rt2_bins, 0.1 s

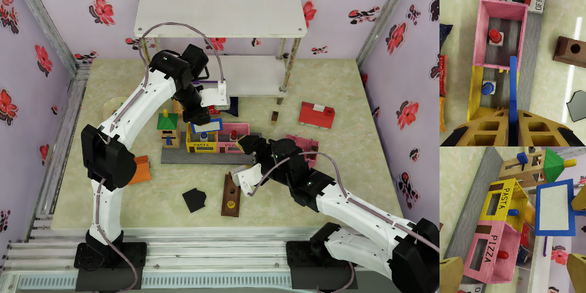R 243 -76 169, 57 67 -47, 45 22 86, 79. L 349 31 204, 3 -36 -93, -99 -10 1, 5. Camera -166 -4 952, 49 -1 -87, -1 -100 0

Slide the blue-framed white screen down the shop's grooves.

0 128 128 128 128 128 128 37 131 129 125 129 126 125 255
